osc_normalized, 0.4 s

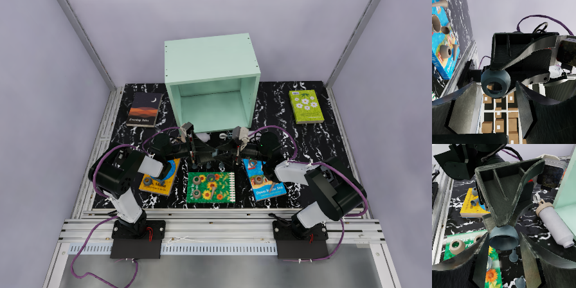R 249 4 181, 16 99 -1, 99 -16 -2, 37. L 249 20 171, 21 -98 0, 1 0 100, 50. Camera -170 -14 957, 51 3 -86, 1 -100 -2

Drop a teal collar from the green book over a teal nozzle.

[-0.001, -0.002, -0.011, -0.005, 0.013, 0.000, 0.38, 0.001, 0.000, 0.003, 0.000, 0.001, 0.006, 0.45]
